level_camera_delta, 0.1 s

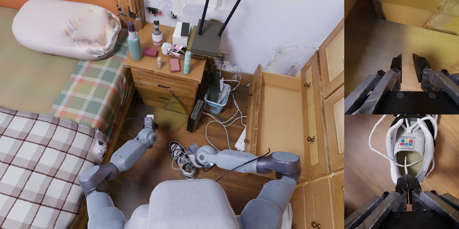R 122 1324 321, -19 98 1, 82 15 55, 3. L -124 1297 627, 0 74 67, 100 0 1, 20. Camera 1448, 1 88 47, 100 -1 0

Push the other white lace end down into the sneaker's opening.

R498525502500500499497 L500500500500500500501
